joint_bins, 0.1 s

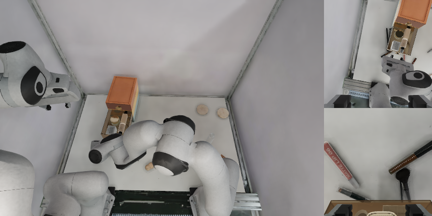R joints 66 32 2 -113 -62 139 -12, 295 245 114, 59 -5 -80, 10 100 0, 56. L joints 6 -50 4 -128 3 78 44, 249 367 574, 0 0 -100, 18 -98 0, 61. Camera -165 -30 1181, 56 -2 -83, 0 -100 2

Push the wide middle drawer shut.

129 128 127 128 128 128 128 183 128 128 128 128 128 128 128 204
